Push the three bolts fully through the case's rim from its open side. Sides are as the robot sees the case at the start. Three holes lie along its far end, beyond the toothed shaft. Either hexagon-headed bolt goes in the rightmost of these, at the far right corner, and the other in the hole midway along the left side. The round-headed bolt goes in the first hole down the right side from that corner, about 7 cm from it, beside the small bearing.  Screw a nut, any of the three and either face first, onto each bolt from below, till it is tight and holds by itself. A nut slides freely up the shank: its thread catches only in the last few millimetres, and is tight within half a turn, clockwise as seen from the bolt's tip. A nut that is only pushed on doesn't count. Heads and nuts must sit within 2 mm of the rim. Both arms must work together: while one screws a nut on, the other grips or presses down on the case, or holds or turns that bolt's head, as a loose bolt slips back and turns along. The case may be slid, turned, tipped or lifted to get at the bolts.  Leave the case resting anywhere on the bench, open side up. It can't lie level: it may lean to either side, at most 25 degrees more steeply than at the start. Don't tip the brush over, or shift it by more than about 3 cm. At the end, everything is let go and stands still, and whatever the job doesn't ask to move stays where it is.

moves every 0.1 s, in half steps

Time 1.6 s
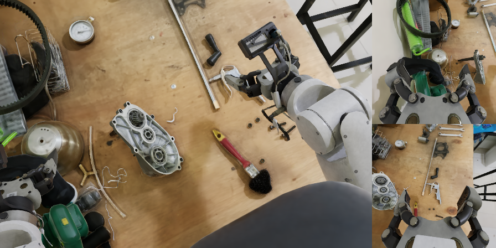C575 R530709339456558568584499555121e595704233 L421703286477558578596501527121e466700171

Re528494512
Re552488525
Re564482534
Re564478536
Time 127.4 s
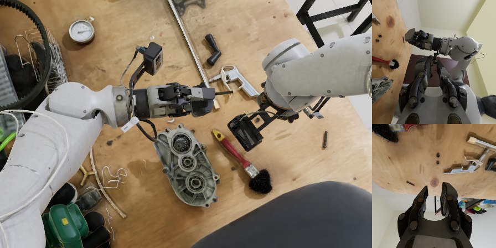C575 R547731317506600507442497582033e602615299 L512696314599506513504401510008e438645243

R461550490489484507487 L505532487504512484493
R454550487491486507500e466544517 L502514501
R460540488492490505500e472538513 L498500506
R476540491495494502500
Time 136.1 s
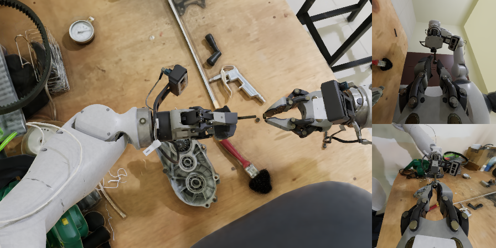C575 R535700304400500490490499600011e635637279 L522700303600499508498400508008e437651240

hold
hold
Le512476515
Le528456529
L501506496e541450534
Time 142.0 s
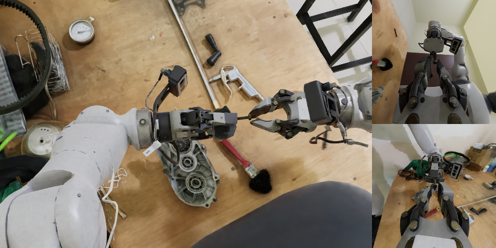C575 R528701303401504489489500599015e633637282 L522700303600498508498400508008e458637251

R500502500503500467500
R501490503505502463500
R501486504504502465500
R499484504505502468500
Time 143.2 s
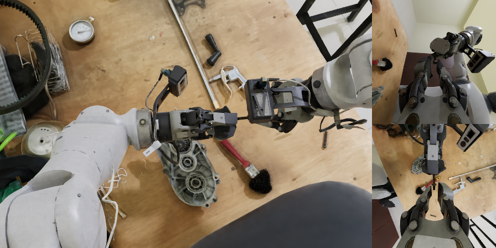C575 R529702304438578493491501600015e638630276 L522700303600498508498400508008e458637251

R497496497505496462500e456458550
R497496497505496462500e447458551
R495498496505498462500
R497500497502498477500
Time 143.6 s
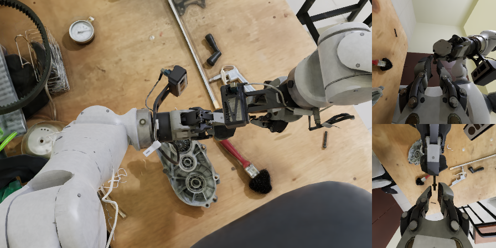C575 R529702304460592496490500600015e629622285 L522700303600498508498400508008e458637251

R496498499502496494500
hold
hold
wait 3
R503502497
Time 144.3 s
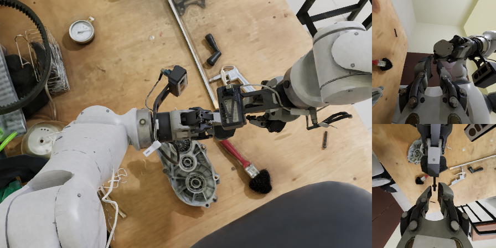C575 R529701304461592496489500599015e627620286 L522700303600498508498400508008e458637251

R503502499498500499486
R503502499498502499486
R500502500500502500491
R500502500501500498491
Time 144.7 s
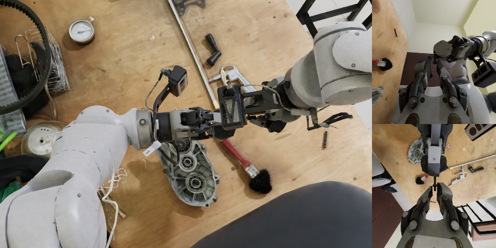C575 R529702304461592496489500599010e627621286 L522700303600498508498400508008e458637251

R500502500500500500491
hold
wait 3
R510500502
R521500501
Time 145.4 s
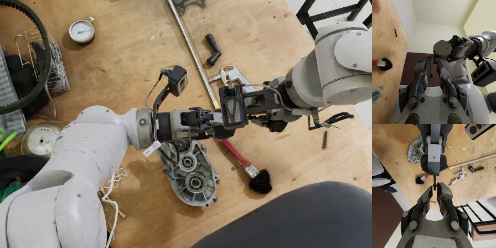C575 R530702304461592496489500599010e629622285 L522700303600499508498400508008e458637251

R539500504
R549500505 Le481504495
R549498505 L472490507500492511493e467462497
R545496506 L441480517498482518493
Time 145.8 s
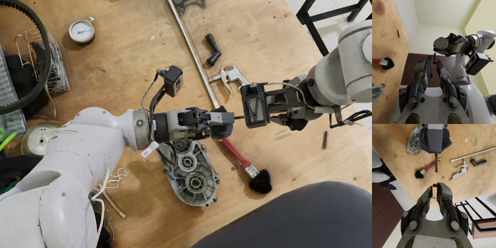C575 R540702304462592495489500599010e635626279 L519699304599503513502400509008e455633251

R534496506 L442480513499486521493
R491516507502498511491 L447488506499488521493
R454534509505492521491 L445492505496486522493e477434487
R456544503501490520491 L445492505496486522493e476440485
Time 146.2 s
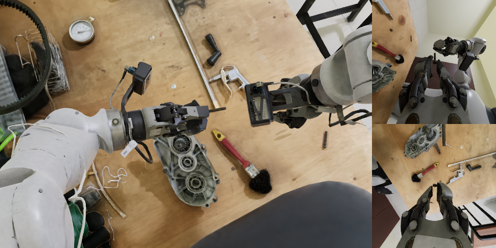C575 R536705307452588497486496599010e637629278 L507697306595518523516402512008e452619250

R456546503501490520491 L448500502499484521493
R451548506503492520491 L450518497498484523493
R456546505502492518491 L455524490496488522493
R454546503502490518491 L456532486496488522493e495474492
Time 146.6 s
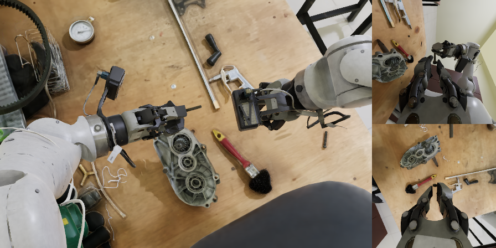C575 R527712308440580496481492598010e632628283 L498699307589531533527405515008e453611248

R449548507503490522491 L454540485496486522493e494480494
R454546504501492520491e462522533 L458536487498486518493
R453546506502492518491e461530532 L459540485497486520493
R447546506504490523491 L456546482496486524493e507488498
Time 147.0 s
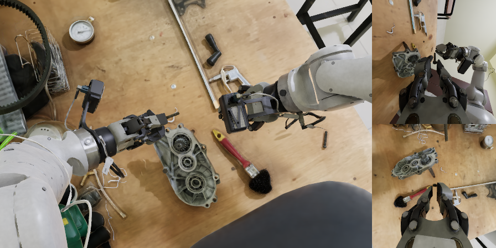C575 R515721310427568493477484596010e623633291 L486708305577546544541411522008e455608248

R451544506503490520491 L459542483496488522493e497490497
R452546504501492520491 L462536486498488518493
R444544507504492523491 L461540486497486520493
R449546505504490518491 L466538483496490518493
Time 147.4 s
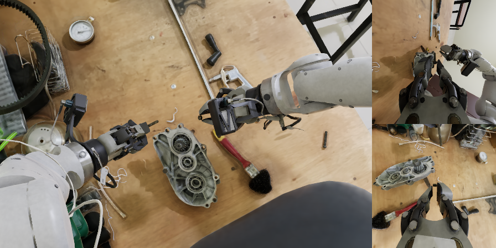C575 R505730312417555490474478594010e612640297 L477716303564558550550418529008e457607248

R456540503503490516491 L479530486497496509493e482504498
R459532507503494516491 L491524490498498506493e466506494
R464530504503496514491 L499516496
R471524502502496511491 L504514495
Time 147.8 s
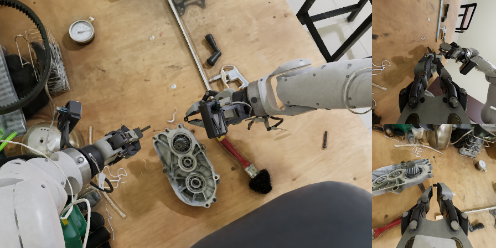C575 R498736313412546488473473592010e603648300 L474721301561561551553421531008e454608248

R476518502501496509491 L501514496500500500493
R482512504502496507491 L499510496e465502490
R489506502 L501510496e455502488
R495502502 L504508499
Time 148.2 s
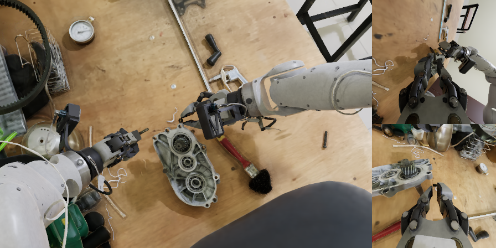C575 R495738313411543486472471592010e599651300 L473723301560561552553421532008e449610247

R496498501 L504512499
R496496501 L503514497
R497496501 L501514496e460512488
R497496501 L503510497e453508483
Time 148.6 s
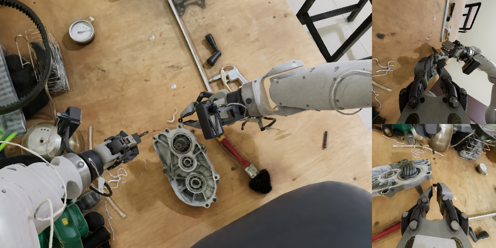C575 R495738313411543486472471592010e599651300 L472726300560562551554422532008e446612246

L505498504
L508498503
L506500500
L506500500
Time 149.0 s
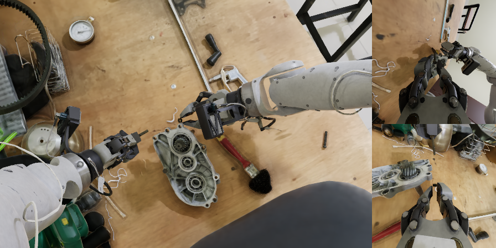C575 R495738313411542486472471591010e599651300 L472726300560561552553421532008e443612245

L506498500
hold
hold
hold
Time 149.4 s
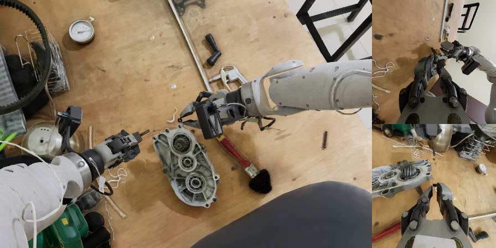C575 R495738313411542486472471591010e599651300 L473726301560561551553421531008e443611245

hold
R508506513 L508482501503502516493
R516510525 L516464504505502532493
R521516531499500502491 L530460505506504536493
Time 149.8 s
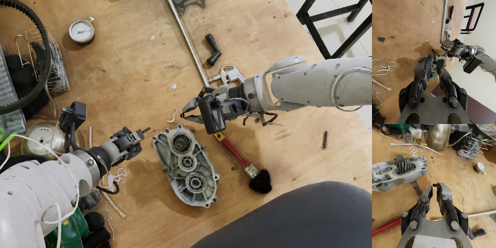C575 R497738317410542486472470591010e599652300 L475722301551568553564429530008e451605245

R521518529 L534470500507504534493e553440489
R514516516 L546482497506504530493e540456489
R506508502 L554484498506502524493
R502504494 L553490496504502523493
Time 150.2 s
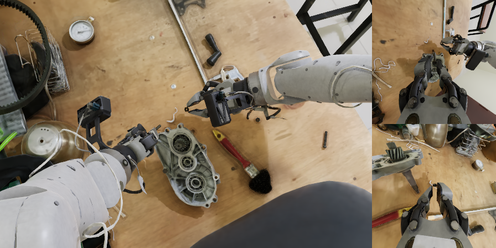C575 R499740320410541486473470591010e598653300 L482719301537574555577442527008e461596244

R502504494 L543492494503502520493e524480494
R501504496 L533492497503502516493e498486493
R501504496 L523492500
R501504496 L519496501502502505493
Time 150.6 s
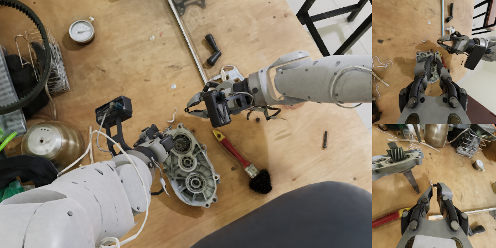C575 R499740319410541486472471591010e598653300 L488718301529577557583451525008e464593243

L513498498501502509493e484498496
L518498496501502509493e475500497
L519494501502500505493
L520498497500500506493
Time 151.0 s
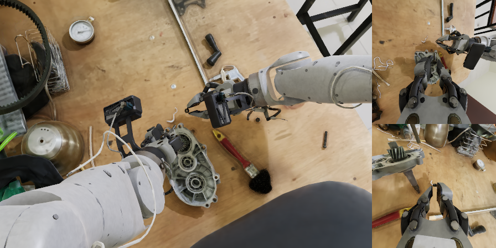C575 R499740319410541486472471591010e598653300 L491717300524579557586456524008e462593243

L516498497502500507493e489502500
L513498498e477506500
L509500499
L504500499
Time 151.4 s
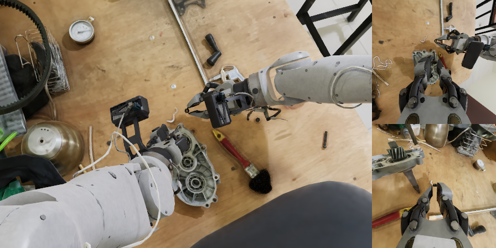C575 R499740319410541486472471591010e598653300 L493717300522579558588458524008e460594243

hold
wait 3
L499506502
L499512504
L499512502
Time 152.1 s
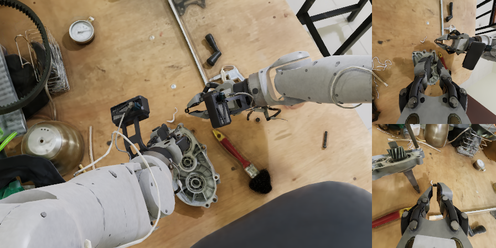C575 R499740319410541486472471591010e598653300 L493718301522579558587458524008e460595243

L499512502e477516504
L499514504e471520504
L501510504
L502504501
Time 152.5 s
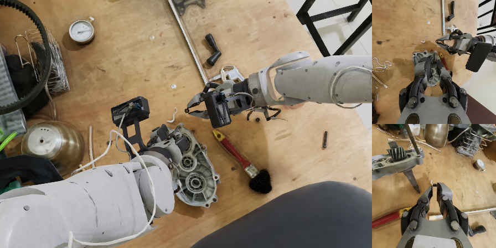C575 R499740319410541486472471591010e598653300 L493720301522579558588458524008e457598244

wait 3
L502502501
L502504501
L504506501
L504506501
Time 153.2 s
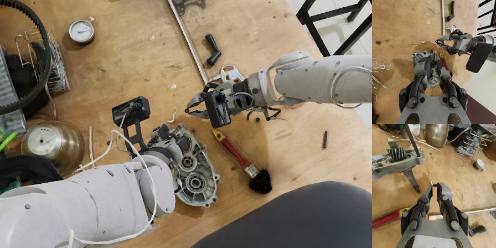C575 R499740319410541486472471591010e598653300 L493721301522579558587458524008e457598244

L503504499e483510500
L503504499e478510501
L502504501498500499493
L502504501496502501493
